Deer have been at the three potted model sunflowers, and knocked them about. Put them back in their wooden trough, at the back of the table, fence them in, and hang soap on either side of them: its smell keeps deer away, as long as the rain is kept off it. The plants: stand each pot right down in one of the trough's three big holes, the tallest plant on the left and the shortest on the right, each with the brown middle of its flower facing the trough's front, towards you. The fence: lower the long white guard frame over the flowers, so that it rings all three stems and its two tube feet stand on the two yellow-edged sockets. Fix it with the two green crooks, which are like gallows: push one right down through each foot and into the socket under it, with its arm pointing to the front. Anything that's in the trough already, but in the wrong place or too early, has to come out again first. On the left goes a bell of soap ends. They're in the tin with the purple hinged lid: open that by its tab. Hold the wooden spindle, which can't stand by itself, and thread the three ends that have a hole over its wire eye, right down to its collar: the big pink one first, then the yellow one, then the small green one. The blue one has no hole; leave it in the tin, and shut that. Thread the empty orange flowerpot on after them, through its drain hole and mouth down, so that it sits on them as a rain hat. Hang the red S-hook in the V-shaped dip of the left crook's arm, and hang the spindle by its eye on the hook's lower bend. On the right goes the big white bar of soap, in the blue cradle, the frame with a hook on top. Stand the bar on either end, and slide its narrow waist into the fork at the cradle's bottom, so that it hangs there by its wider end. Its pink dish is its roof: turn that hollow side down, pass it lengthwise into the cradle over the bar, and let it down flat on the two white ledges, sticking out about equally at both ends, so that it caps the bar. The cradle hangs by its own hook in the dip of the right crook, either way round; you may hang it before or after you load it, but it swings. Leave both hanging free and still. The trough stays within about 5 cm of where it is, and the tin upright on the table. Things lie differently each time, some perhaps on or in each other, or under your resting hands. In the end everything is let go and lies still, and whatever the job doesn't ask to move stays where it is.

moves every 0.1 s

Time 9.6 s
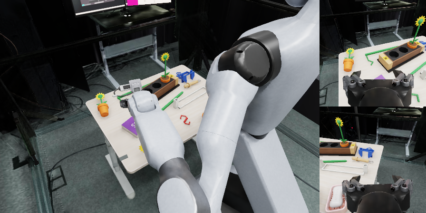C543 R617654501441558556567497574090e693611376 L465652433477558578596498529090e513605290

R500500500499497498500 L502500495498503500500
R499500500498493497500 L504500491496506500500
R500499501497490495500 L504501484494509500500e480459489
R501500501496488494500e536477543 L505501480493512500500e477450489
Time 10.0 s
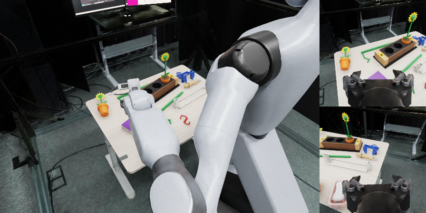C543 R616653501438563547558496581090e700609384 L468652429486563577598499519090e509596287

R500499502496486493500e538470550 L505503477491513500500
R502502501495485492500 L505502476491513500500
R501500501495485493500 L505501476491513500500e487465497
R502500502495486493500 L504501476491513500500e486465499
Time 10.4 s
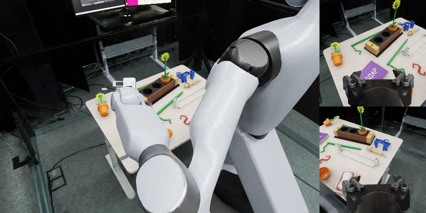C543 R616653500436572528538498592090e712598404 L471653420502572570600499498090e504582285

R502500502495486492500e519464551 L505501477491514500500
R501500502496487493500e515462548 L504501479492512500500
R502502501498491495500 L501500487495507500500
R502502501498494496500 L501500489496506500500e494484501
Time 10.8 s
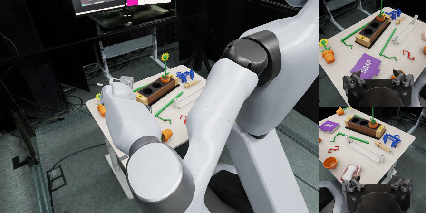C543 R616653501439578514523500597090e717587421 L473653413512578561599498483090e500575286

R501500500497493496500 L503500489496507500500e493483502
R501500501498494497500e503478524 L502500490496506500500
R502501502498495497500e502478519 L501501492497504500500
R502502500498496497500 L500500494498503501500
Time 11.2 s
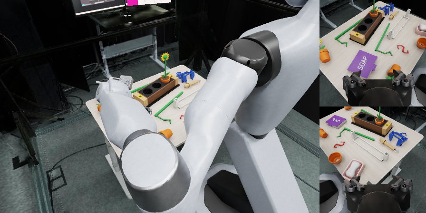C543 R615653501442581507514502599090e717580429 L475653409517581556597497476090e498571286

R501500501499497498500 L501500495498503500500
R501501500499497498500 L502500495498504500500e495489502
R501500501499496498500e500485514 L501500494498504500500e495488502
R501500501499496498500e499484514 L502500494498503500500
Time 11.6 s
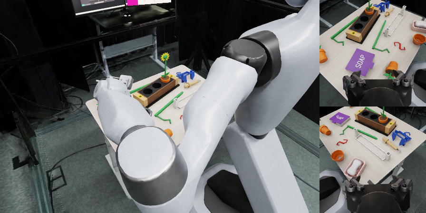C543 R615652500443582503509503599090e717577434 L476653407520582554596496471090e497568287

L500500497
hold
hold
hold
L503503512500501500493
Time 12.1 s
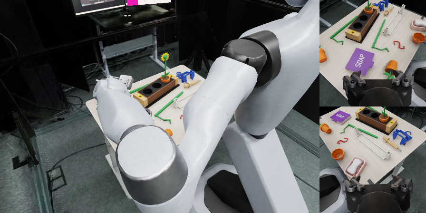C543 R616653501444583501508504600090e717575435 L476653407520583553595496470089e496568288

L506505525501501500493
L508507532502500499495
L509507533
L509508533501500500500
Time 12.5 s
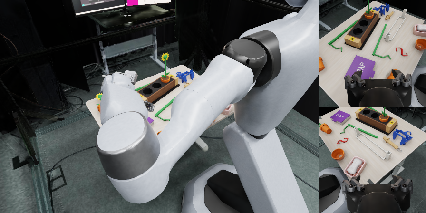C543 R616653501444583501508504600090e717575435 L479655420520581555595496470084e486567295

L505505520
L505505519
L505506529501499499500
L509507534502501500500
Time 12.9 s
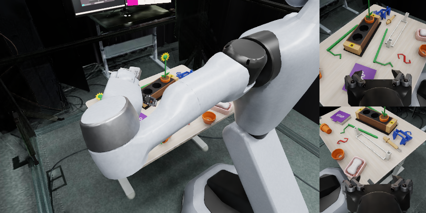C543 R616653501444583501508504600090e717575435 L481657431521580556595497470084e478565305

L505505519
L505505520
L505507529501499499500
L509508534
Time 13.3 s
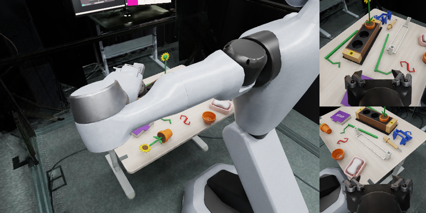C543 R616653501444583501508504600090e717575435 L484659443521579558595497469084e470563316

L504508518
L505507519501500500500
L505508527
L509509532501501500500
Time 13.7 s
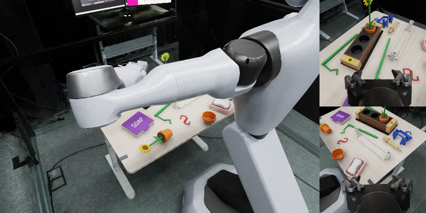C543 R616653501444583501508504600090e717575435 L487661453521578559595497469084e464562328

L504505521
L503505521
L504506529501499500500
L507506535
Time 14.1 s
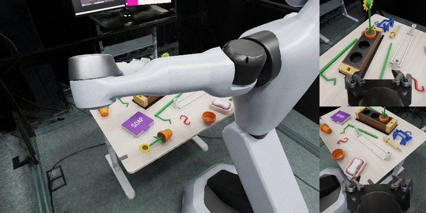C543 R616653501444583501508504600090e717575435 L490663464522577560595498469084e461562340

L503506521
L503505522502500500500
L504507529
L507507534
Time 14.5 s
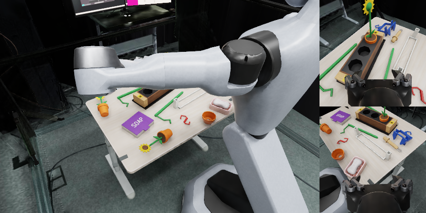C543 R616653501444583501508504600090e717575435 L493666475522576561595498469084e459563352

L503504523501500500500
L502504523
L503507528501499500500
L507506536503500500500
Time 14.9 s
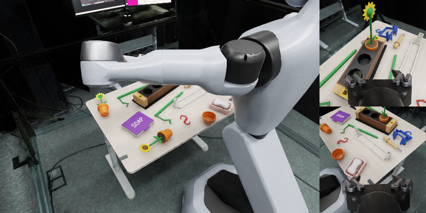C543 R616653501444583501508504600090e717575435 L495667487523574563595498468084e459565364

L502505522e501499524
L502506521e502497526
L502507528501499501500
L506506535
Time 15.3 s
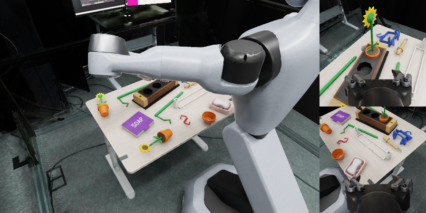C543 R616653501444583501508504600090e717575435 L498670498523573564595499468084e460566375

L502505521
L501504522501499500500
L502506525
L505505527502500500500e508499529
